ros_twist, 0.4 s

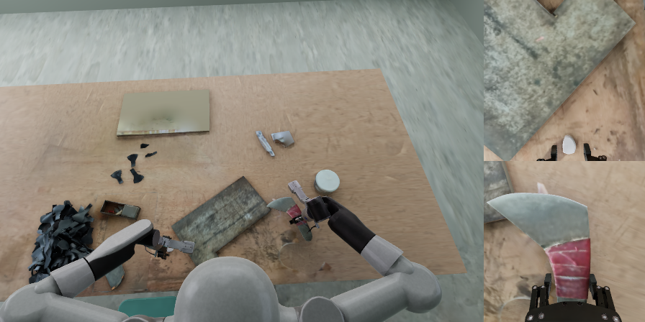R 374 -309 58, 15 6 -99, 33 -94 -1, 57. L 290 277 31, -1 -6 -100, -98 22 0, 41. Camera 80 -37 1216, 46 -3 -89, -7 -100 0

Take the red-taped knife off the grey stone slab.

right_twist: {linear: {x: -0.033, y: -0.110, z: 0.000}, angular: {x: -0.01, y: -0.01, z: -0.52}}
right_gripper: {position: 0.016}
left_twist: {linear: {x: 0.000, y: 0.000, z: 0.000}, angular: {x: 0.00, y: 0.00, z: 0.00}}
left_gripper: {position: 0.042}
